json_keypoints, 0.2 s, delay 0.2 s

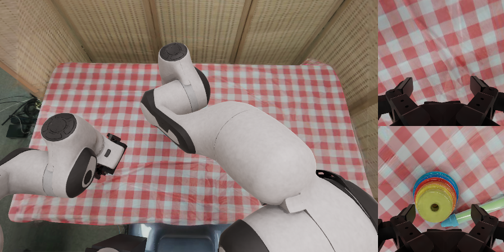R 590 81 119, 0 -1 -100, -56 -83 1, 85. L 358 285 127, -1 1 -100, -97 24 1, 85. Camera 243 1 861, 36 4 -93, 14 -99 1
{"right": {"points": [589.8, 81.9, 238.9, 618.9, 124.6, 118.6, 560.6, 37.8, 119.1]}, "left": {"points": [359.0, 284.2, 246.8, 307.4, 297.3, 127.2, 409.4, 272.6, 126.5]}}

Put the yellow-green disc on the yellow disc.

{"right": {"points": [564.7, -30.7, 261.1, 593.3, 12.7, 140.9, 534.9, -74.5, 141.3]}, "left": {"points": [359.1, 284.1, 246.9, 307.3, 297.2, 127.2, 409.4, 272.5, 126.5]}}
